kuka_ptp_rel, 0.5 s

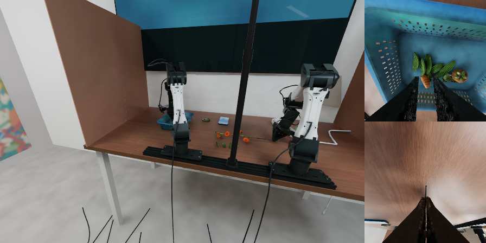R joints -9 109 63 -50 -18 74, 302 -245 21, -4 31 -95, -99 -11 1, 1. L joints 25 119 89 -62 1 -68, 347 410 67, 0 -2 -100, 100 4 0, 29. Camera -597 77 459, 89 25 -38, 27 -96 0

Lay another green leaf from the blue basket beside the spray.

R: GRIP(0.4)
L: PTP_REL {A1 -0.21, A2 0.29, A3 -0.62, A4 0.74, A5 -0.20, A6 -0.02}
L: GRIP(29.2)
